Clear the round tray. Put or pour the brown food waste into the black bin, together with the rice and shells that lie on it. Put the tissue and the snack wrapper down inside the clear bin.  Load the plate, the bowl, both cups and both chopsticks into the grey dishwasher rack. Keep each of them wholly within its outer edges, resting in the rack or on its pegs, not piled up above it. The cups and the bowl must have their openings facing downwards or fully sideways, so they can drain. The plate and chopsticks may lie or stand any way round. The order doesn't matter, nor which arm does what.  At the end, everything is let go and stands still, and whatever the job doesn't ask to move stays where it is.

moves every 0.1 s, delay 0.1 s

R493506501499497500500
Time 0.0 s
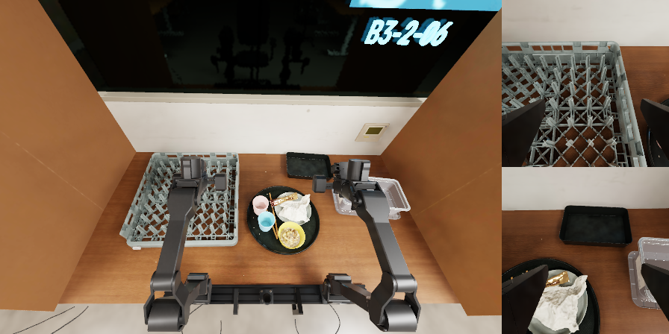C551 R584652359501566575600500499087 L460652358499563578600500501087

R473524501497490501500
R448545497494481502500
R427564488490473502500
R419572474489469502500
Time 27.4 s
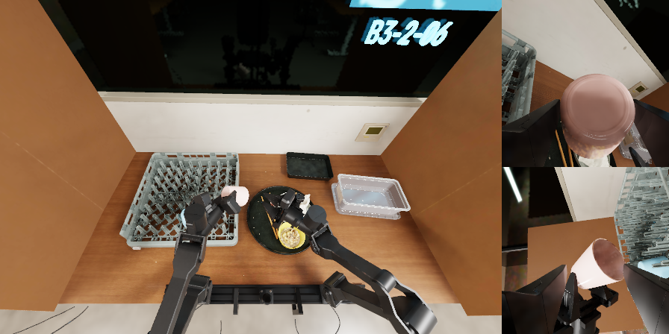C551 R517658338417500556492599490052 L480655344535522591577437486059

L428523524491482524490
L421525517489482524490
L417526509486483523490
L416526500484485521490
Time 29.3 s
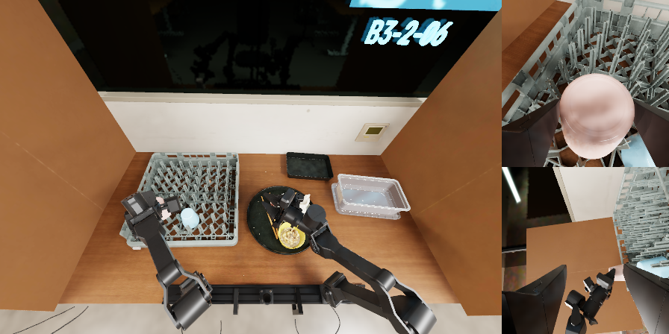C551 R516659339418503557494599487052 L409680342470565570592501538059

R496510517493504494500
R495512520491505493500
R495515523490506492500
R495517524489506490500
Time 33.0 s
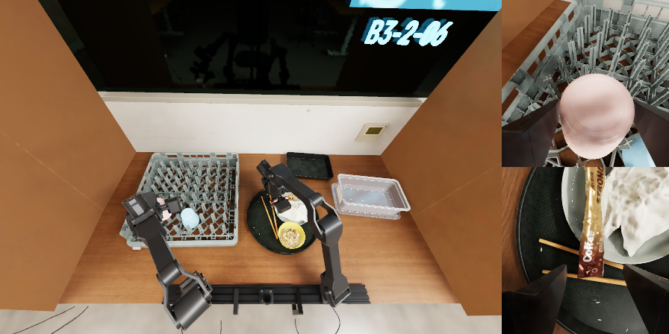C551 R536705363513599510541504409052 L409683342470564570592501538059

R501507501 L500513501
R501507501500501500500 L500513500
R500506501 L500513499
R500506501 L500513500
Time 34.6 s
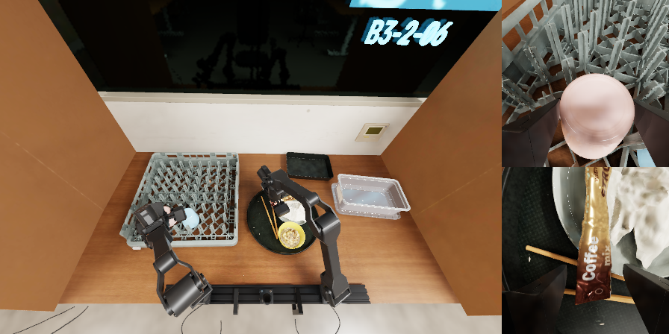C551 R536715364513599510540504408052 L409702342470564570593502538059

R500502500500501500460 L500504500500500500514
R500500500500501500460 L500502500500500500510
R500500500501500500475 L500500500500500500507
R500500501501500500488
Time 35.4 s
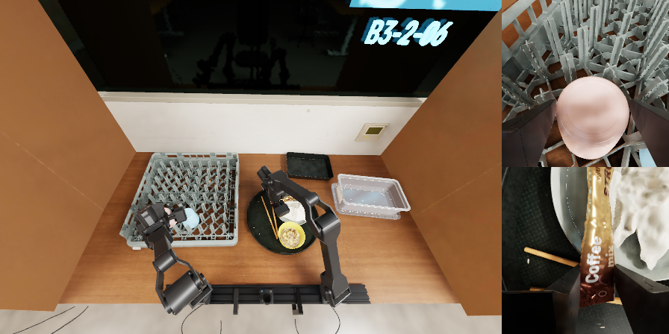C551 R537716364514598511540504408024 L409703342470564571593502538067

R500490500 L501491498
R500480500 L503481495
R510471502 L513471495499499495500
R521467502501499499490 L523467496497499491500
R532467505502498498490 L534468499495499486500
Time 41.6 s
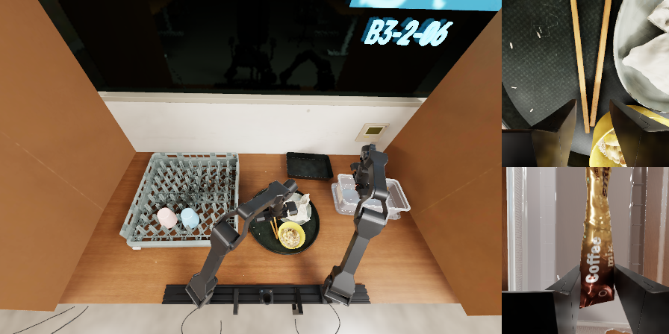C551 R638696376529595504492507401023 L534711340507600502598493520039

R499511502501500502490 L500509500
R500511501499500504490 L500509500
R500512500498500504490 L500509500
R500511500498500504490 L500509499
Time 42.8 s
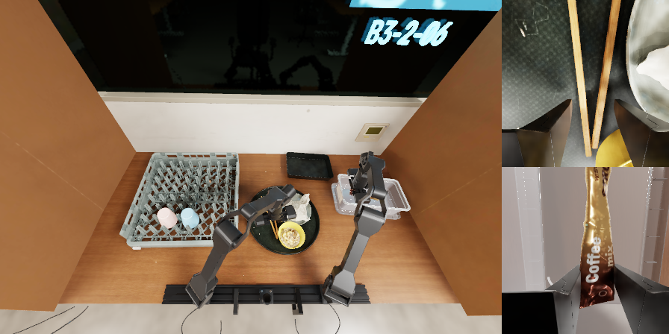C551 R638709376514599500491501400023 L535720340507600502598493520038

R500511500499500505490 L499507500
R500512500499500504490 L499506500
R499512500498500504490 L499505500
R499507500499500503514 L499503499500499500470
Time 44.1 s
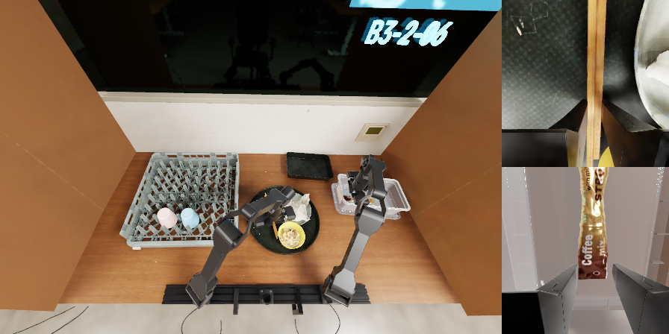C551 R638711376507600501490501400033 L534719340507600502598493520011

R499469500507499497500 L472464507501508501500
R500470500507499497500 L465463511502511502500
R500471500507498497500 L462465512502512502500
R500472500505492496533 L461466513501512502500
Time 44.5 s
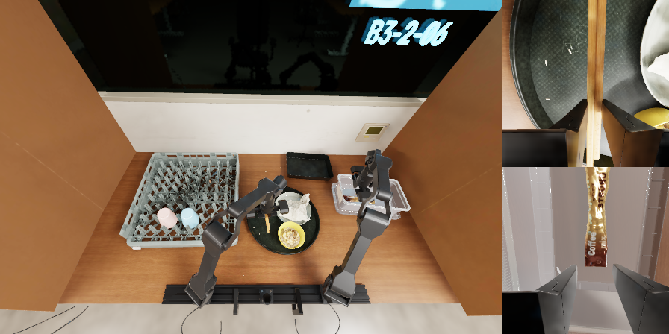C551 R638699376512599510492511401033 L521705343505600502600495507011

R499473500504486495533 L461466512501512502500
R500472500504483494518 L462467512501511502500
R500472500504482494500 L463468511501511502500
R500484500499469492500 L478480507500507502500
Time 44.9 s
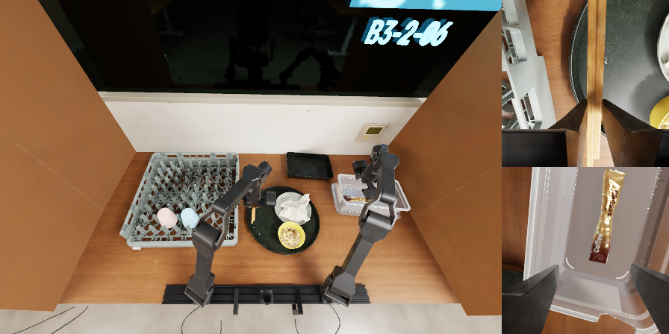C551 R638688376516597518514516402066 L505692349503600501600497491011

R500495500493457490500 L493493503
R499501500491451488500
R500500500492451488500
R500501500491451488500
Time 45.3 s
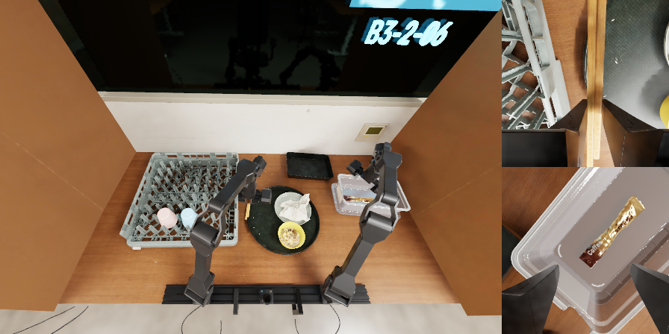C551 R639687377517597519571502429066 L503690349502600501599498488011

R500500500491451488500
R500499500492450488500
R500499500492451488500
R500500500491451487500
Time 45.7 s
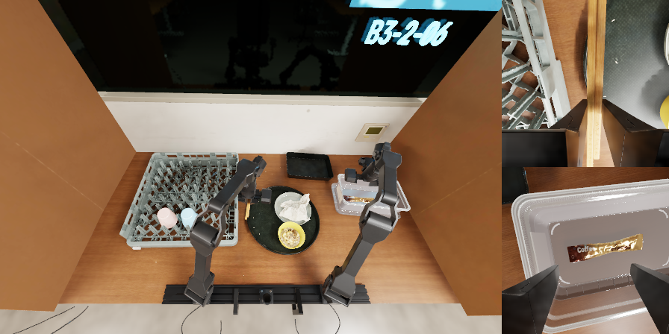C551 R639687377517597520598484493066 L503690349502600501599498489011

R499500500491451488500
R500500500491451488500
R501500500492451488500
R501501500492451488500
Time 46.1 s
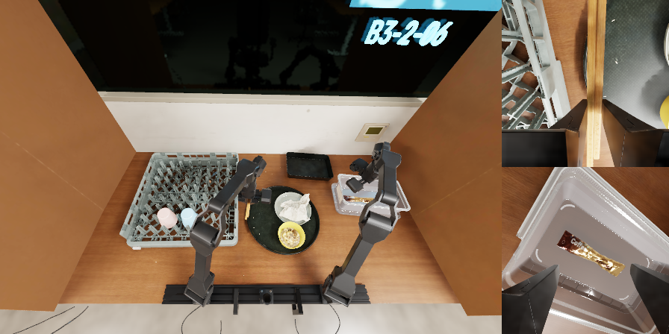C551 R638686378518596520577474559066 L503690349502600501599498489011

R500500500491451488500
R499500500495471493500
R500500500498490497500
hold
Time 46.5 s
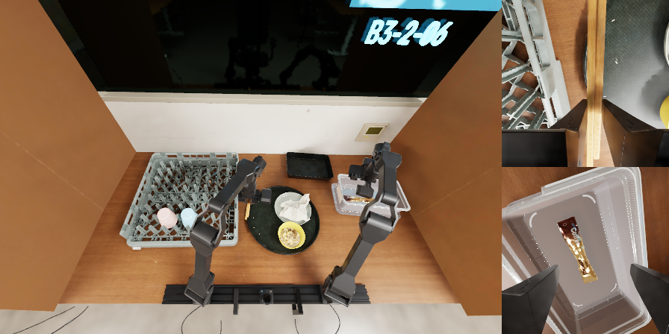C551 R638686378518596521541474587066 L503690349502600501599498489011

hold
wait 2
L491502505500499500500
L466508516500496500500
L436514528500492501500
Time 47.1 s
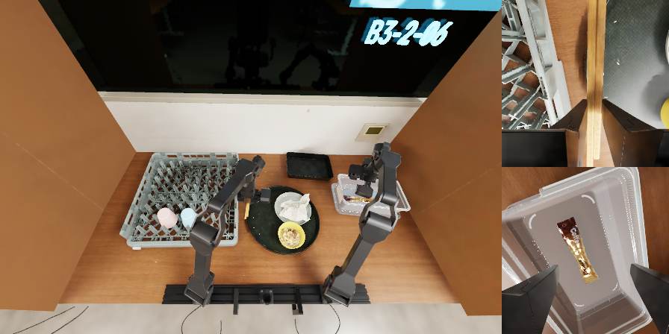C551 R638687378518596520542474587066 L499691352503600501600497491011

L418519528500490502500
L421518520499491502500
L444512510499494501500
L477505504
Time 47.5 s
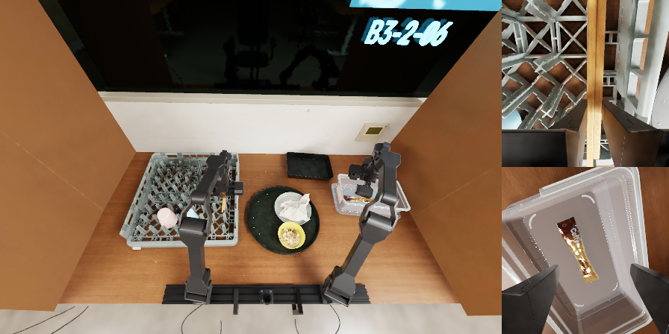C551 R638687378518596521542474587066 L469698361501600500600499503011

L496501501
hold
hold
hold
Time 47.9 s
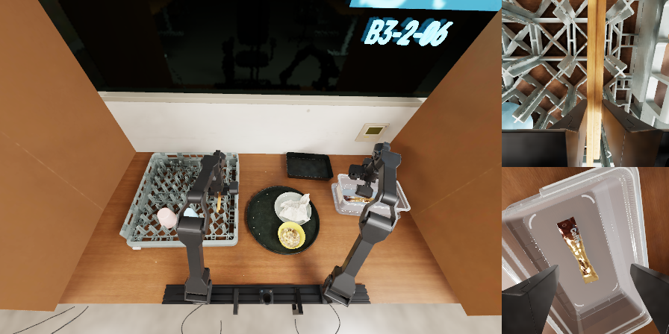C551 R638686378518596521542474587066 L469698361501600500600499503011

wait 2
R491502501499496500500
R463510504496484501500
R431521504492470502500
R405529498488458502500
R393533486487451501500
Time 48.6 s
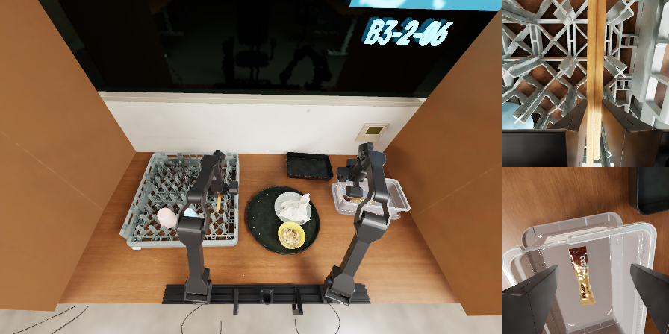C551 R614693379509598516508484598066 L469698361501600500600499503011

R395532472487450501500
R408530465488453502500
R431523464490462501500
R459514475494476501500
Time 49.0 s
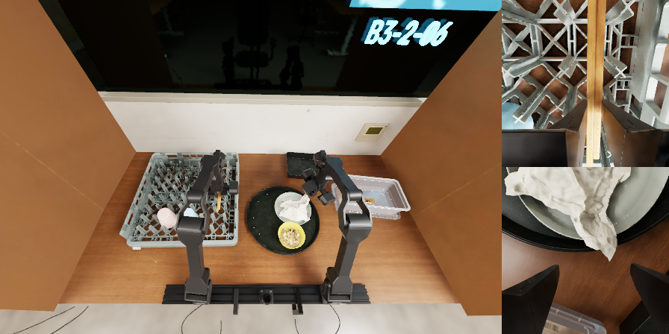C551 R576705369499600502446498584066 L469698361501600500600499503011

R484506489498491500500
R498501498
hold
hold
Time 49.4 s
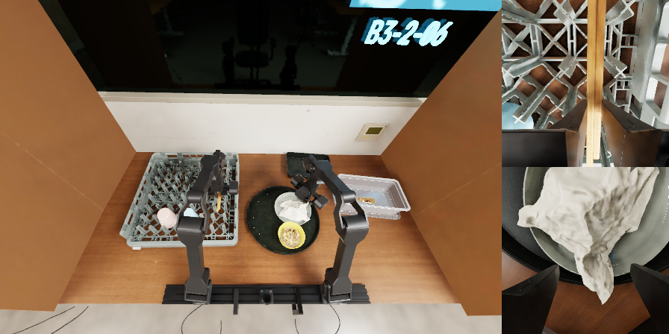C551 R572706366499600500440499580066 L469698361501600500600499503011

hold
R501505500 L500505500
R500509501500499500500 L500509500
R501512501 L500512500
R501513501499498500500 L500512500
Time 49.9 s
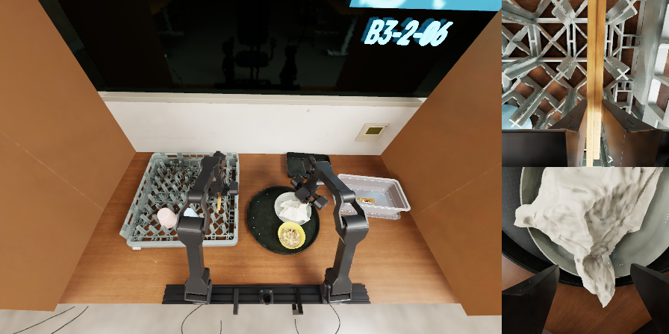C551 R572709366499600500440499580066 L469701361501600500600499503011

R501512501 L500512500
R500512501 L500511500
R500512500 L500511500
R500513500 L500512500
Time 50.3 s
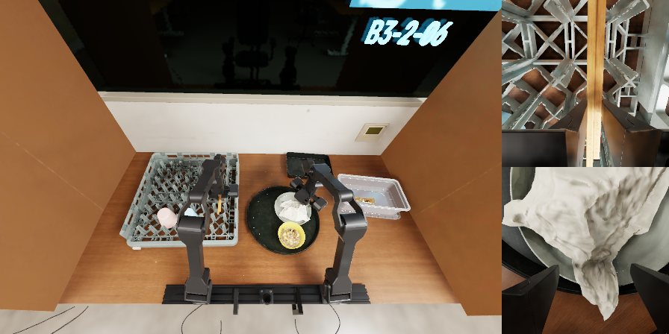C551 R572713367499600500438500579066 L469705362501600500600499503011

R500512500 L500512500
R500511500 L500512499
R500509500 L500511500
R500508501 L500511500
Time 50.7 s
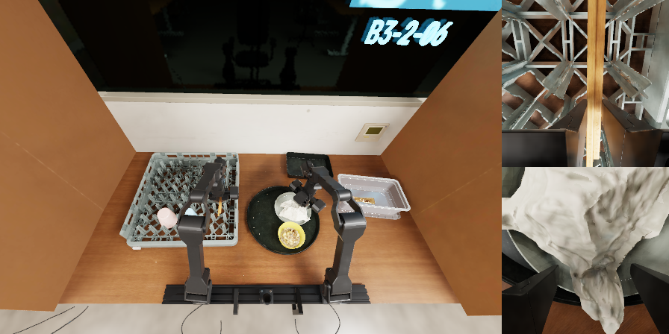C551 R572718367499600500438500579066 L469710361501600500600499503011

R500504500500499500460 L500507500500500499508
R500502500500499500460 L500503499500500500508
R500500500500500500464 L500501500500500500506
R500500500500500500475 L500500499
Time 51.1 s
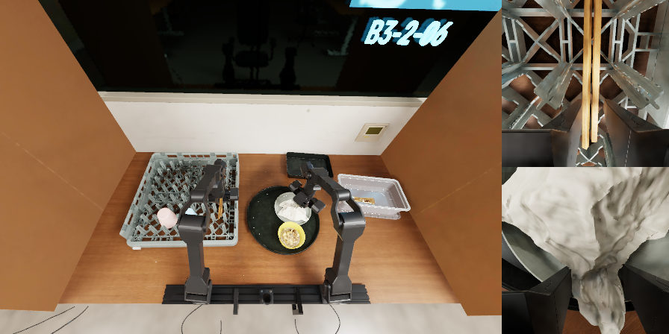C551 R572719367499600500438499578039 L469712361501600500600499503019

R500501499500500500476
R500500499500500500477
R500501499500500500478
R500500500500500500481
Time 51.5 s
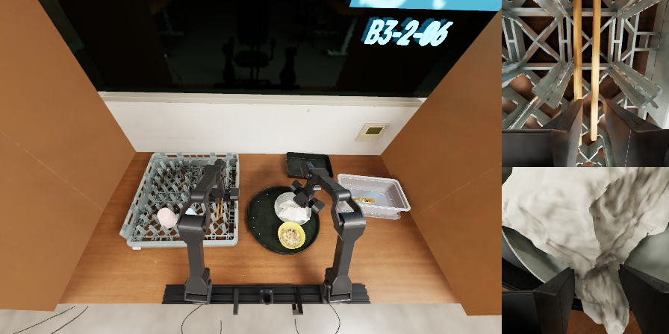C551 R572719367499600500438499579034 L469712361501600500600499503019

R500500500500500500481
R500500501500500500482
R500489500 L500490500
R500477500 L500480500
R500461500 L504467500502499499500
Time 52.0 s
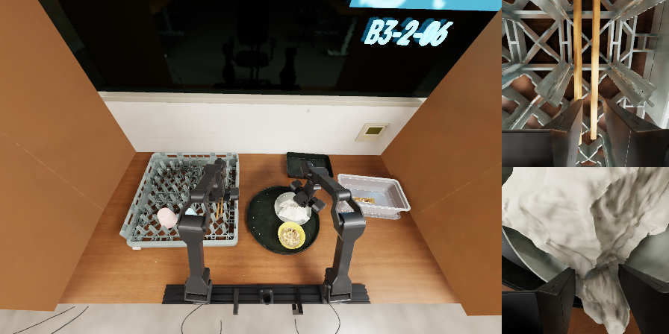C551 R572715367499600500438499579033 L469708362501600501600499503019

R500452499 L508460498502497498500
R500455500501508501490 L520463497505493496500
R500464499501516501490 L529470496507489493500
R501470500501520501490 L533475496507488491500
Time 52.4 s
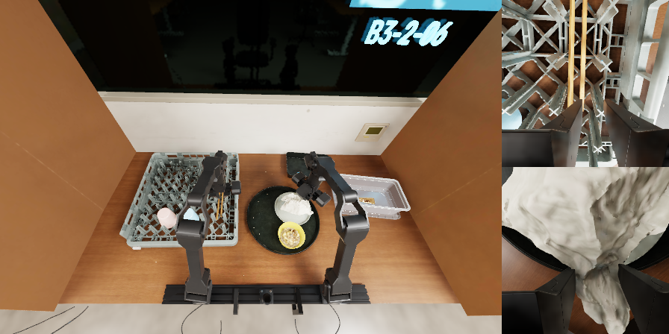C551 R572698367499600500446499584033 L476694360506600507599494512019

R500470500501519502490 L532475495506488491500
R500482500500531502490 L519486497503493495500
R500493500500544502490 L506496499501497498500
R500500500499550501490
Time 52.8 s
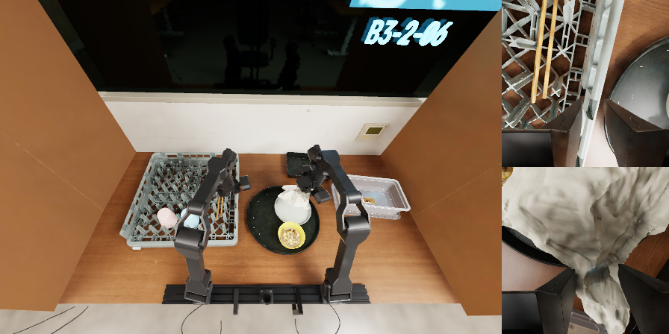C551 R573691367498600501486498599033 L484688359513598513596485522019

R500500500498550501490
R501499500499549501490
R500498500499549502490
R500499500499550502490
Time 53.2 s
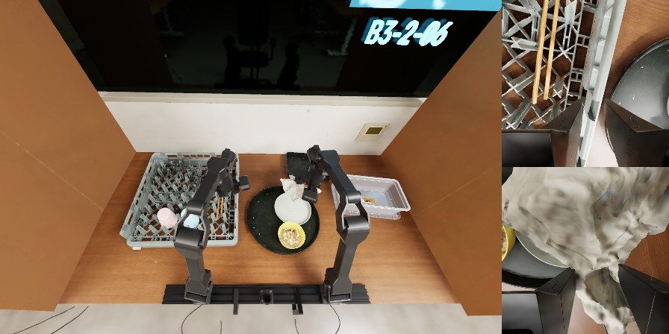C551 R573691367499600501552500585033 L484688359513598513596485522019

R500499500499550502490
R500499500499549501490
R500500500499549501490
R500499500499549502490
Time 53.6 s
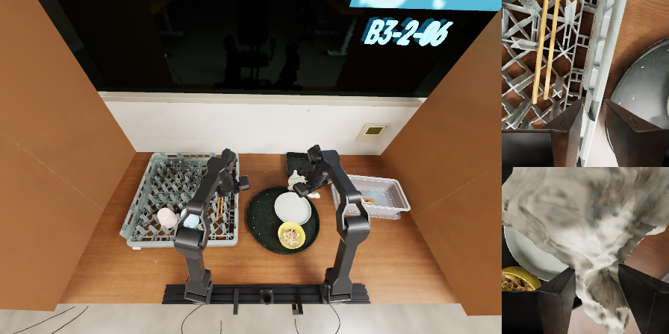C551 R574691367499600500595501532033 L484688359513598513596485522019

R500499500498549502490
R499499500499530501490
R500499500500510500490
hold
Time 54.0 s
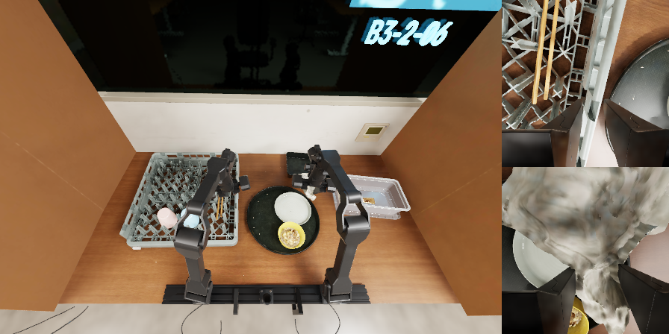C551 R574691366499600500599501489033 L484688359513598513596485522019

hold
hold
hold
R506499503500504501490
R521499509501515502490
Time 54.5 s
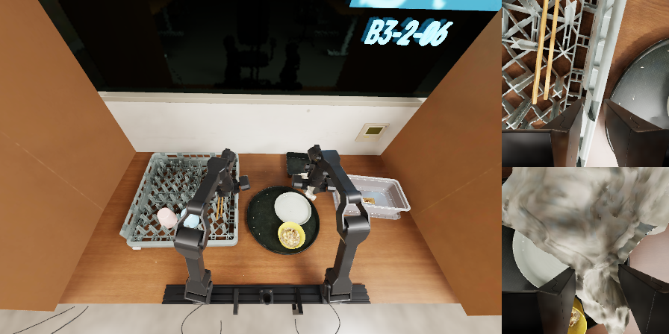C551 R574691366498600500599502488033 L484688359513598513596485522019

R543498518503529504490
R563497522504541506490
R577496521505548508490
R585494516505551508490
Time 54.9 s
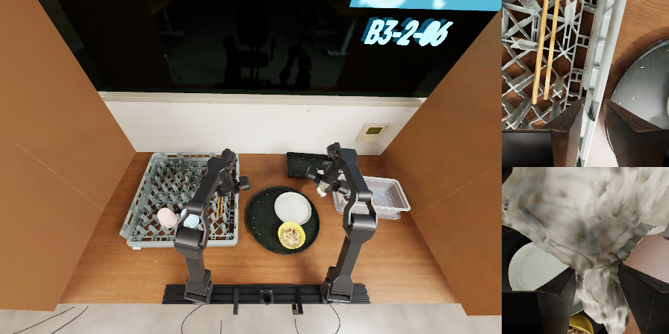C551 R597690373493600507580509441033 L484688359513598513596485522019

R587495508505550508490
R581495501505545507490
R564496496504535506490
R539497497503521504490
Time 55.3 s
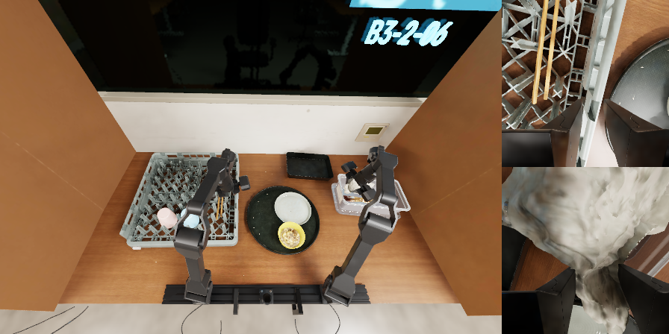C551 R629689372493598518528520406033 L484688359513598513596485522019

R515499498501508502490
R502500500
hold
hold
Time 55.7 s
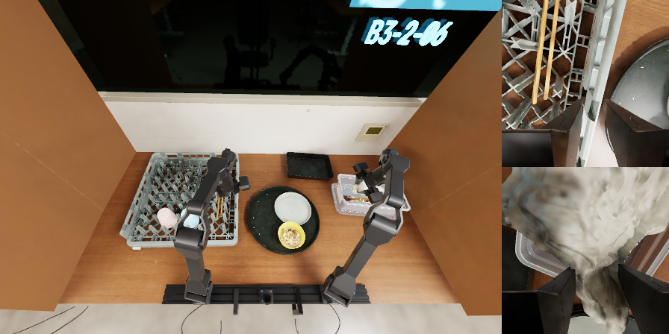C551 R633689371493598520521521405033 L484688359513598513596485522019

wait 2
L505503502
L522510504502499497500
L542518506503497492500
L559526505503495488500
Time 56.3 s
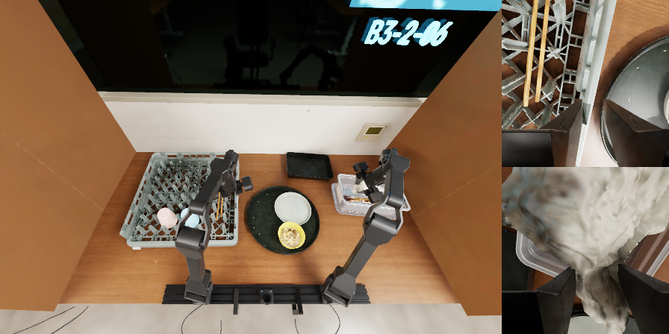C551 R633688371493598520521521405033 L492692360516597516595480523019

L571529499503495486500
L576530491501495485500
L574528483499496484500
L564524479498497485500
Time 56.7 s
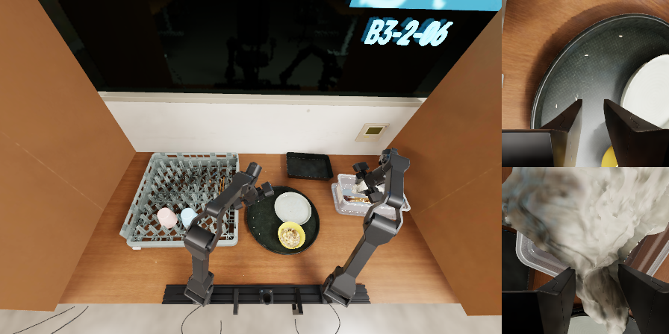C551 R633688371493598520521521405033 L521704356534592519587461529019

L550518479498498488500
L530510486498499493500
L512504494499499497500
L502501499
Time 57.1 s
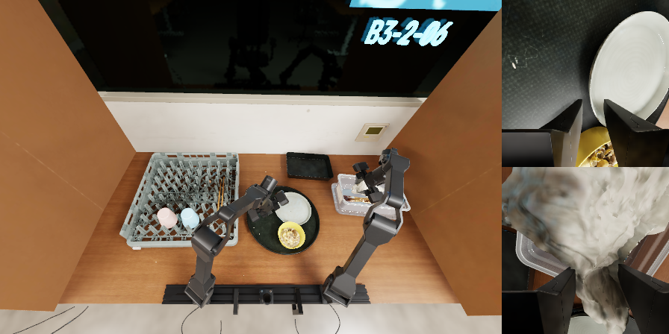C551 R633688371493598520521521405033 L534709350544588518582453532019

hold
hold
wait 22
R505502500501502499490 L501502500
R509504501501503499490 L502504501
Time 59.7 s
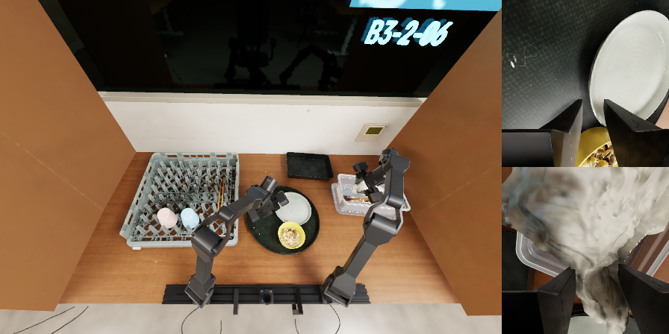C551 R633689371493598520521521405033 L534709350544588518582453532019

R511504502501504499490 L503505501
R512505501500504499490 L503506501
R511505502500504498490 L503506500
R511506501500505498490 L503506500
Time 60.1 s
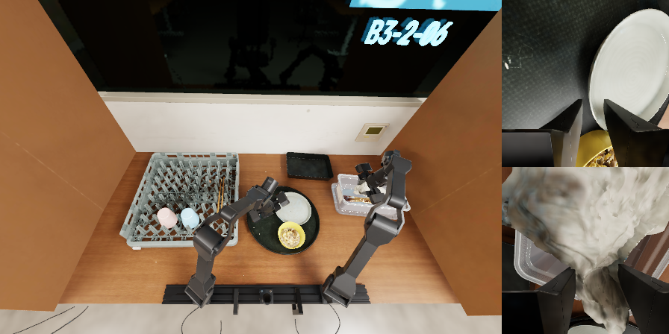C551 R637691372495598521516521404033 L536711351544588518582452532019

R508508501499503500490 L503506501
R505511501498501501490 L503506501
R502512501497500501490 L503506501
R500512500497500502490 L503505501
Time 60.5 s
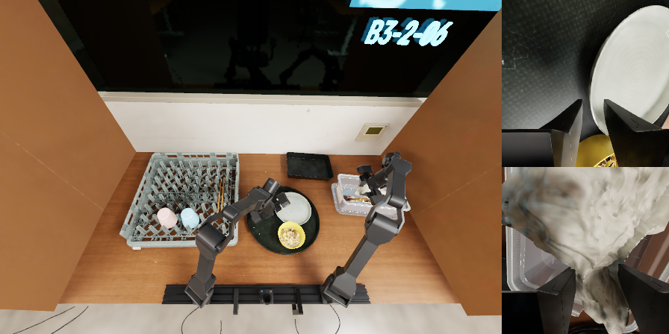C551 R640695372496598519513519403033 L537713351544588518582453533019

R500511500497500502490 L503506501
R500511500497500502490 L503505502
R501512501497500502490 L503506502
R501513500497500502490 L503505502
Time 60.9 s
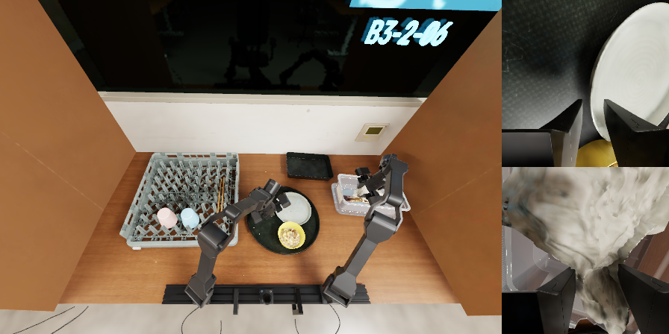C551 R640700372493599514513515402033 L538716351544588518582453533019

R500512501497500501490 L503505501
R500511500497500501490 L503505501
R500512500497500502490 L503505501
R501512500497500502490 L503505502
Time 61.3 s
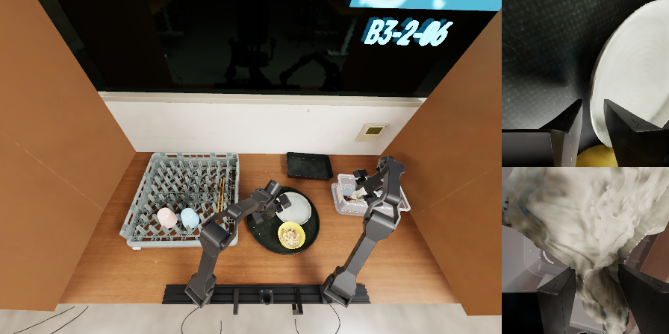C551 R639704372490599511513512401033 L539717351544588518582453533019

R500511501497500502490 L503504502
R501512501497500502490 L502504501
R501512500497500501490 L501503501
R500512500497500501490 L502503501
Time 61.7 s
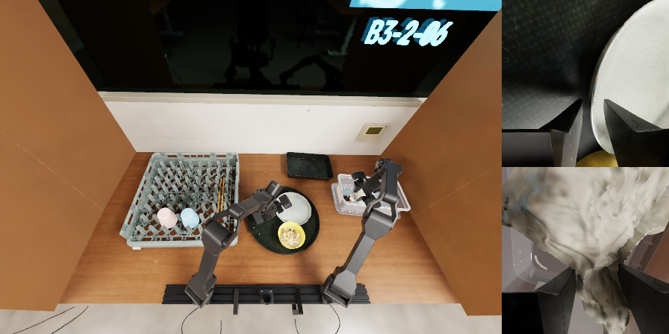C551 R639709372487599505512507401033 L540719352544588518582453533019

R501507500498500501516 L501501500500501500480
R500501501499500500516 L500500500500501500480
R500499501500500500513 L500499501501500500494
R501500500
